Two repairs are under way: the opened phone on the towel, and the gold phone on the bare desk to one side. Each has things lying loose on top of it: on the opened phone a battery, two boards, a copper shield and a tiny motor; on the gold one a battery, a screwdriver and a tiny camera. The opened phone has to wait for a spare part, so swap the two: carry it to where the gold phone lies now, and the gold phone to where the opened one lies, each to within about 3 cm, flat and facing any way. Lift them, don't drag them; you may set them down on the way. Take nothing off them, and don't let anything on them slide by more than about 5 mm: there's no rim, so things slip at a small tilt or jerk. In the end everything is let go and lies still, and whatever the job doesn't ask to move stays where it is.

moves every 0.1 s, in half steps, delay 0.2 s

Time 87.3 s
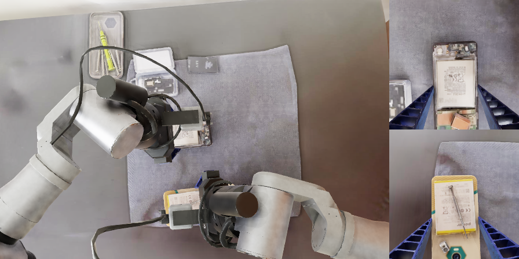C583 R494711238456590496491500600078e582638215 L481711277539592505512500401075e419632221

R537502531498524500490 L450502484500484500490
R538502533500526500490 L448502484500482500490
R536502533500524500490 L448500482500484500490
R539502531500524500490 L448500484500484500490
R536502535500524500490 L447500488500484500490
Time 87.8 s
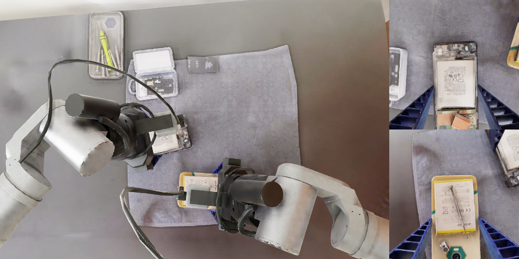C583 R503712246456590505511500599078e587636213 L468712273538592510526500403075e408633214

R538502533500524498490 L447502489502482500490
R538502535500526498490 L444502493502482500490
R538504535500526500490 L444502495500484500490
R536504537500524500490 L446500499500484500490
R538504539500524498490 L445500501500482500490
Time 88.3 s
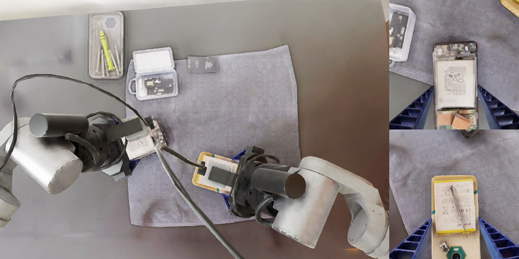C583 R511711255458590514533500594078e591635210 L454712271536592516540500408075e398632207

R536502539500526500490 L445500503500482500490
R534502538500526500490 L444500509500482500490
R533504540500524498490 L446500514500482500490
R531504542500524498490 L445502518500482500490
R527502542500524500490 L445502518500482500490
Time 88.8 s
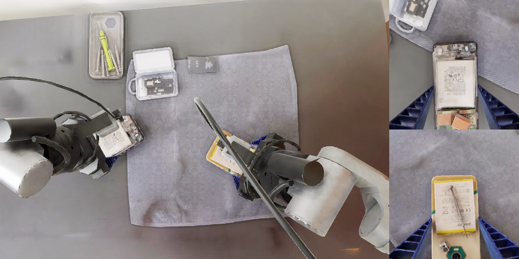C583 R519712264463590523553500585078e592635209 L441711273533592521554500416075e393630202

R525500543500524500490 L445502522500482500490
R525500545500526500490e486512500 L447502524500482500490
R522502547500526498490e482514502 L446502526500482500490
R523504545500524500490 L446500528500480500490
R521502545500524500490 L446498528500480500490e506504503
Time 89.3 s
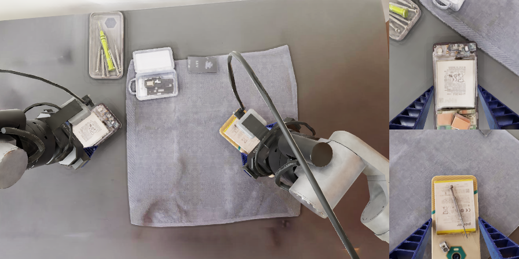C583 R526712275469590531571500571078e590636210 L428712279529592526566500425075e392629202

R520500547502526500490 L448498526500482500490e505504505
R517500546500524498490 L449502524500482500490
R518502547500524498490 L446502526500482500490
R516500550500524500490 L450500528500482500490
R518502547500524500490 L448500528500482500490
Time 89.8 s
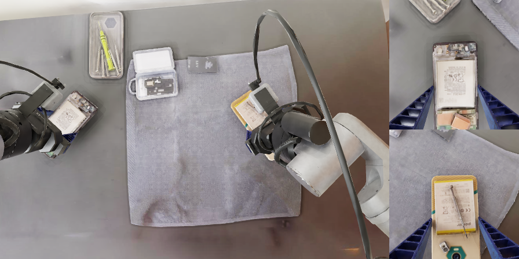C583 R530712287477590537584500554078e585637213 L415712285525592530577500437075e393628204

R518500549500524500490 L450500528500482500490
R518500547500524498490 L448498528500480500490
R518506547500524498490 L450506526500482500490
R517514542500522500490 L451514524502484500490
R514526530500514500490 L466526516500490500490
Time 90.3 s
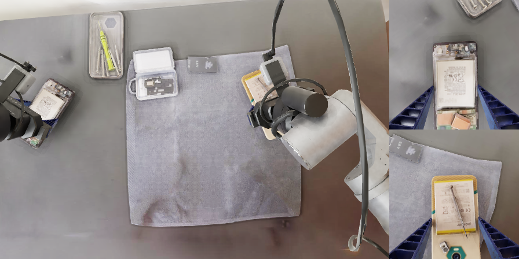C583 R534712299485590541594500534078e579637218 L402712292520592533586500449075e396627209

R510532519500506498490 L479532509
R505528507 L491526505
R502520502 L494518501
R502510500 L498508502
R502506500 L498504500
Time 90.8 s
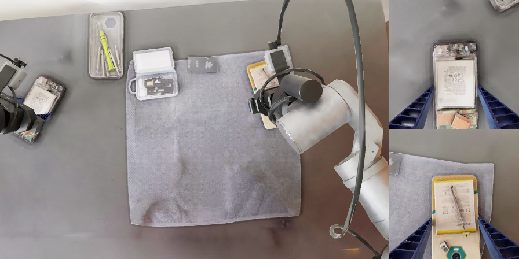C583 R536718303488590542596500528078e574638221 L398718295518592534588500453075e401627214

R502504500500500500514 L498504498500498500514
R500504500500500500506 L498502498500498500509
R500498498500500500514 L498498498500500500517
R500494498500500500508 L496492498500500502510
R502472496500500500512 L496472498500500502513
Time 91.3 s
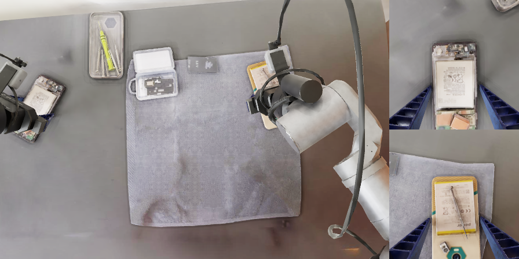C583 R536718304487590542596500528088e574637221 L398718295519592535588500453087e400627213

R505454495498500498507 L498454496500500502507
R505438489500500498507 L493438489500502500507
R506430483 L491432479
R506458487 L490458485
R503490494e501506494 L499490494
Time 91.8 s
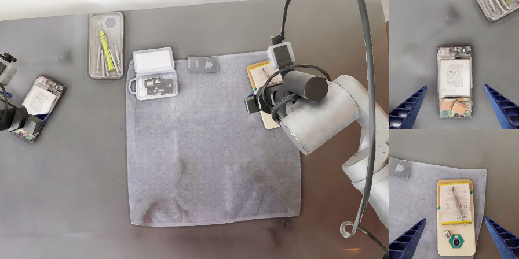C583 R537705302488590542596500528103e577636221 L396705293518592535589500454102e395625210

R503506494e493510495 L500506496
R501506494 L500504496
R502506496 L498502496
R502506496 L498502496
R502506496 L497504496
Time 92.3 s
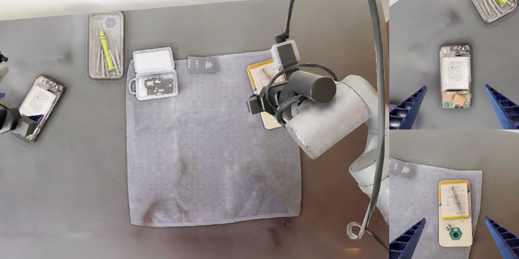C583 R537703301488590543596500528103e579636220 L397704293519592535588500453102e392623207

R502506496 L498504496
R502506496 L498504496
R502506496 L498504496
R502504498 L498504496
L498502498
L498502498
hold
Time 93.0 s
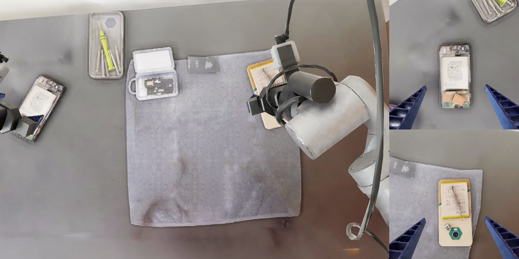C583 R537704301488590542596500528103e579636220 L396704293519592535588500453102e392623207

hold
hold
hold
hold
hold
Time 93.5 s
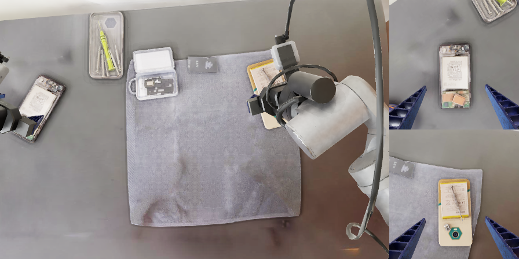C583 R537704301488590542596500528103e579636220 L396704293519592535588500453102e392623207

hold
hold
hold
hold
hold
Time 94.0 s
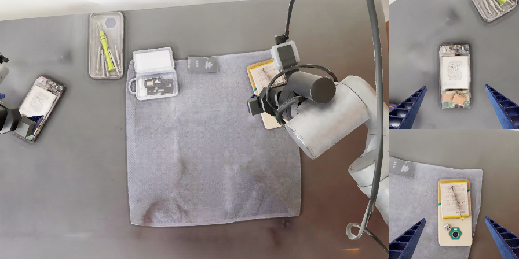C583 R537704301488590542596500528103e579636220 L396704293519592535588500453102e392623207

hold
hold
hold
hold
hold
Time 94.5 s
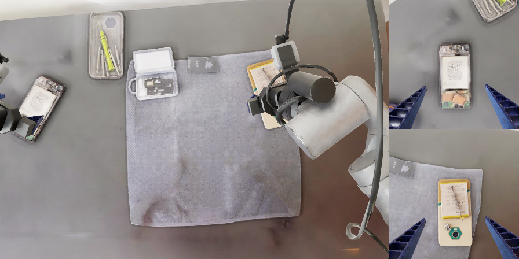C583 R537704301488590542596500528103e579636220 L396704293519592535588500453102e392623207

done
